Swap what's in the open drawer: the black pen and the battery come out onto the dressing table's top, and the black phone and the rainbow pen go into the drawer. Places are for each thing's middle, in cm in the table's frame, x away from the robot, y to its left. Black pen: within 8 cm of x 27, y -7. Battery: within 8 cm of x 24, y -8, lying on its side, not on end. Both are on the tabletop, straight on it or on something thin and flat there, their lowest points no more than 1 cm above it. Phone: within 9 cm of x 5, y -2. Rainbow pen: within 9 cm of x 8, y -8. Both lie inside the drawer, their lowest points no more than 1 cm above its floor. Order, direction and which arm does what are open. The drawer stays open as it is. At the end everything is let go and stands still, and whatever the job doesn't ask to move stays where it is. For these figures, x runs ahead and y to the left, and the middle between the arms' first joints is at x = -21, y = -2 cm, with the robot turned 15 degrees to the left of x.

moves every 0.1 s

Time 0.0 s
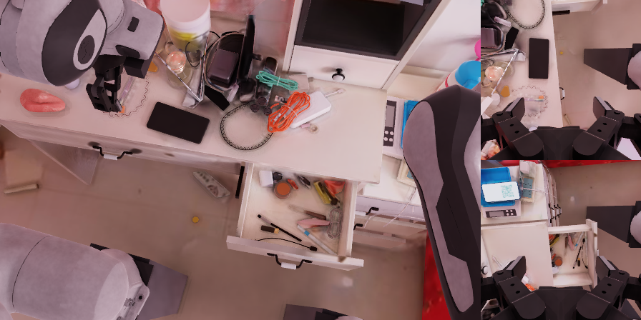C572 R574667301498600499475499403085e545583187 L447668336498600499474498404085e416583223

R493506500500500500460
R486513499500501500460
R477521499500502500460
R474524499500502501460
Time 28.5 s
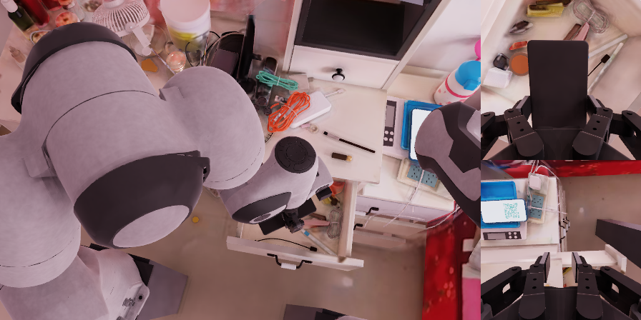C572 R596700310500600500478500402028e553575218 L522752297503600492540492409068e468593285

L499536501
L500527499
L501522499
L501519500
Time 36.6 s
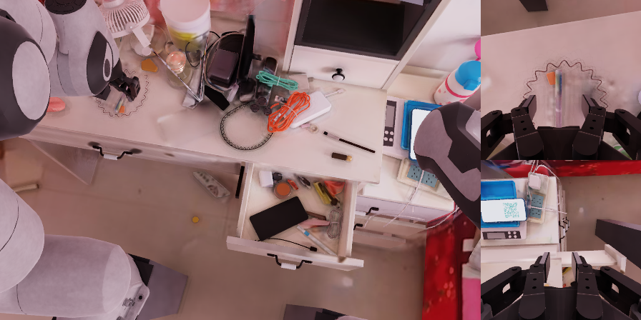C572 R596700309500600500479500402028e553575218 L424734366500600499405500532053e426584293

L500508500501500500469
L500507500500500500478
L500507500500500500487e491503506
L500508500e489504507
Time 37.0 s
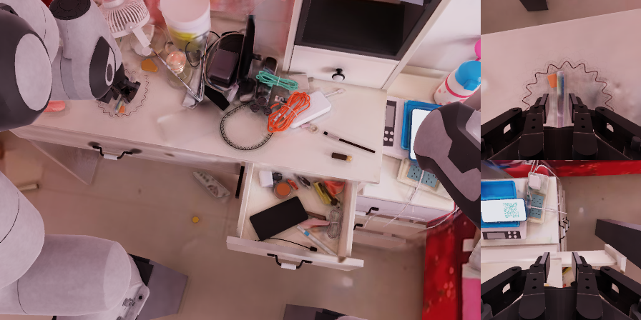C572 R596700309500600500479500402028e553575218 L424737366500600499405500532026e426585296

L498507501
L500506500
L503503501
hold
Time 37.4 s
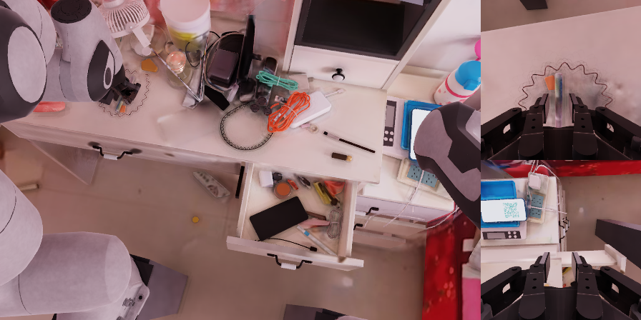C572 R596700309500600500479500402028e553575218 L424739366500600500405500533026e424586297

hold
hold
L499501500500500500474
L499501500500500500474
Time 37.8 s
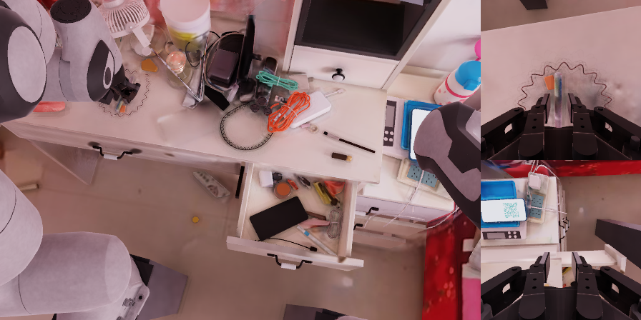C572 R596700309500600500479500402028e553575218 L424739366500600500405500532019e424586297

L499502499500500500477
L501502498500501500486
L501498498500501500491
L501494498500500500491e493497493
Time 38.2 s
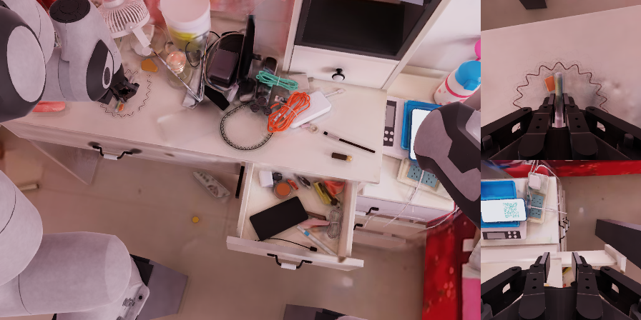C572 R596700309500600500479500402028e553575218 L424738366500600500405500533009e423586297

L501486498500500500491e493493486
L499479499
L500476498
L503477498
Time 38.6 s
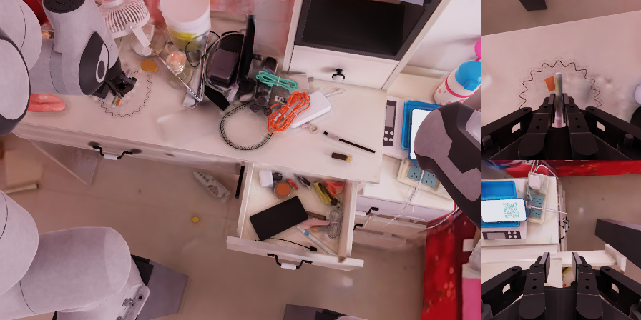C572 R596700309500600500479500402028e553575218 L424731366499600500405499532009e422583291

L501486498
L500495498
L501501498
hold
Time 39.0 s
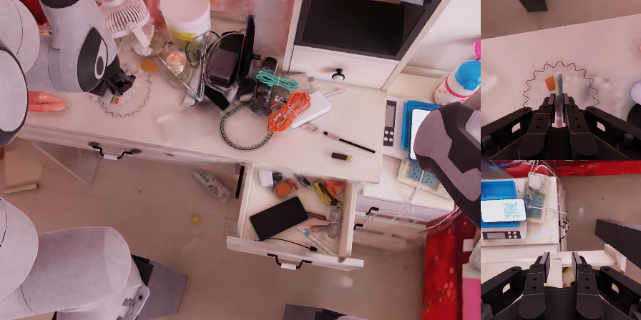C572 R596700309500600500479500402028e553575218 L424729366499600500405500532009e423581288

hold
hold
L507497496500499499491
L514496492
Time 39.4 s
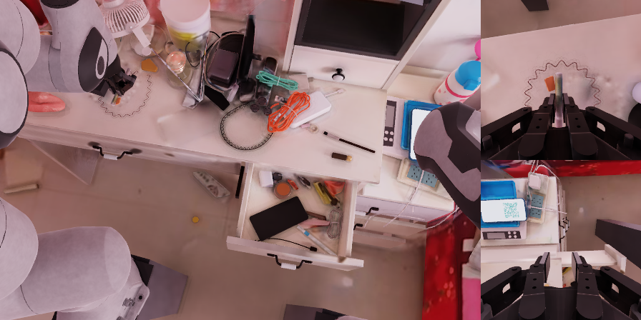C572 R596700309500600500479500402028e553575218 L425728365500600500405500532009e423581287

L524496485499497499491
L530498482499495499491
L527499484500496499491
L526499484500496499491
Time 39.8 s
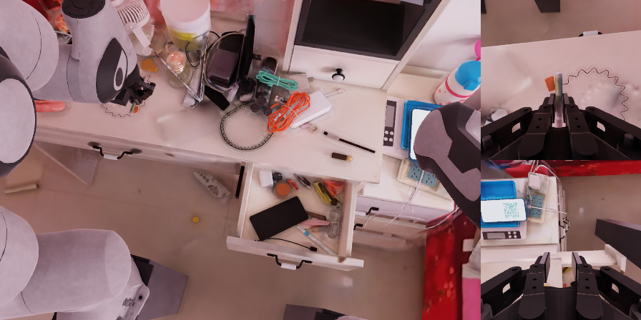C572 R596700309500600500479500402028e553575218 L436727359502600499404502527009e427579283

L527499483500494498491
L532499481500494498491
L522499487500496499491
L520499487500495499491
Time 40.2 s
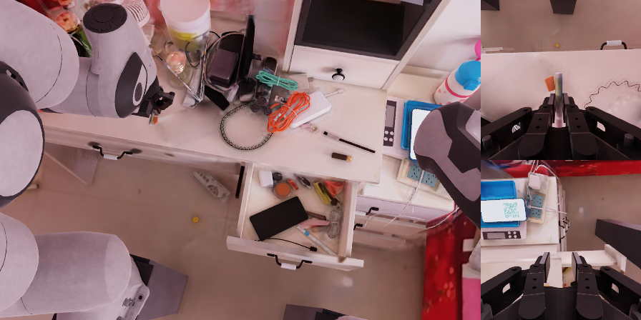C572 R596700309500600500479500402028e553575218 L447727352504600499402504519009e430578279

L524499486500493498491
L533500480500493498491
L523500486500496499491
L519500489500495499491
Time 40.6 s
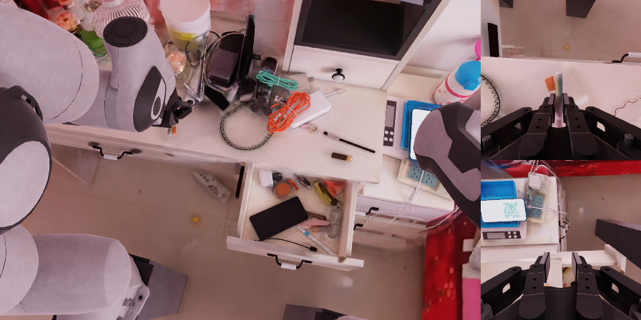C572 R596700309500600500479500402028e553575218 L458727346507600499401507511009e433578276

L523499487500493498491
L534499480500493497491
L523499485500495498491
L519500488500494499491
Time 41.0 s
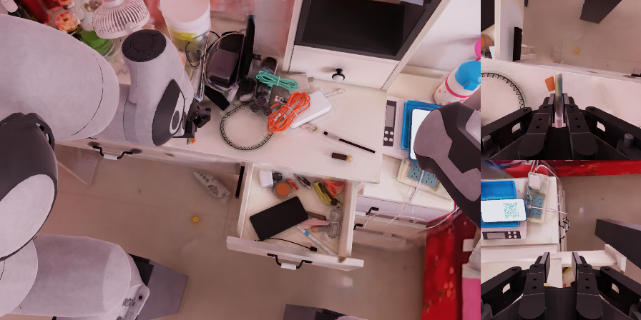C572 R596700309500600500479500402028e553575218 L468727340510600499400510502009e435577273

L523500487500492498491
L534500480500492497491
L523500485501495498491
L519500488501494499491
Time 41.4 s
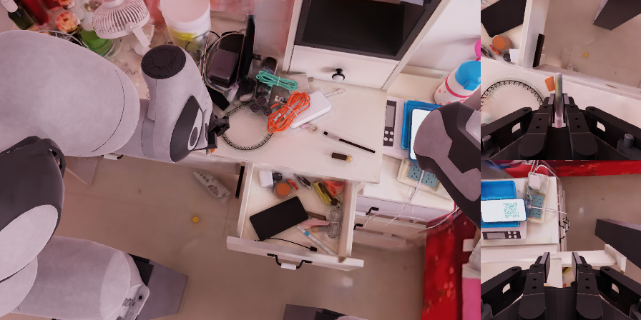C572 R596700309500600500479500402028e553575218 L478727334513599501401513492009e437577271

L523500487500492498491
L534500480500492498491
L523500487501494498491
L520501489501494498491
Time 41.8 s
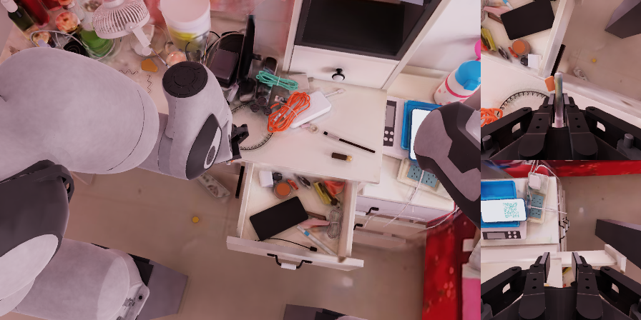C572 R596700309500600500479500402028e553575218 L489727328515599503403515482009e440577270

L523501486500492498491
L534501480500492498491
L524500487501495498491
L519501490501495499491
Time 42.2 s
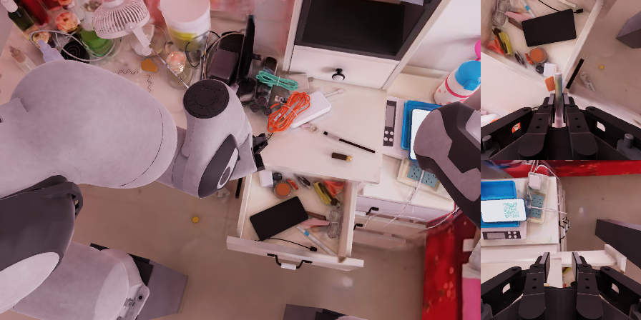C572 R596700309500600500479500402028e553575218 L499727322518598505406518473009e442578270

L523502487500493498491
L534501480501492498491
L524500486501495498491
L519501489501495499491
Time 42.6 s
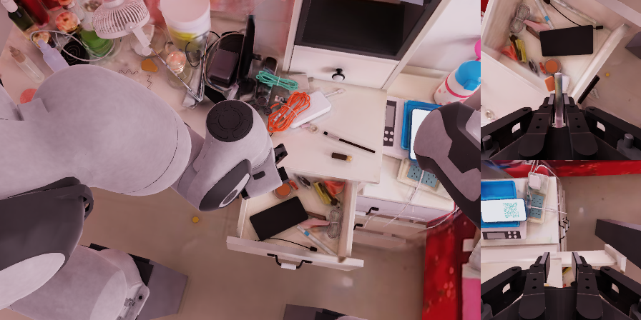C572 R596700309500600500479500402028e553575218 L510727316520598508409521464009e445579272

L523501488500493499491
L534501480501493498491
L523501487501496499491
L519504492501496499491
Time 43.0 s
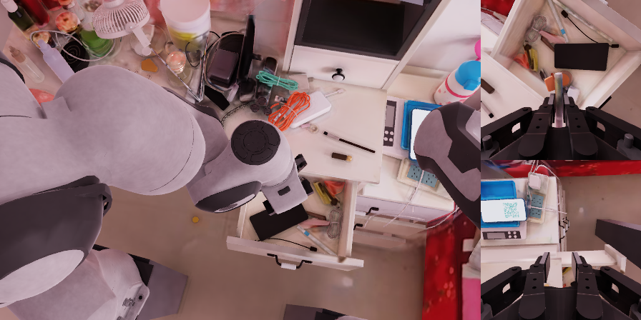C572 R596700309500600500479500402028e553575218 L520727310521597510413523457009e449580273

L523507491500494499491
L534509483501494498491
L523507488501496499491
L517513495501496499491
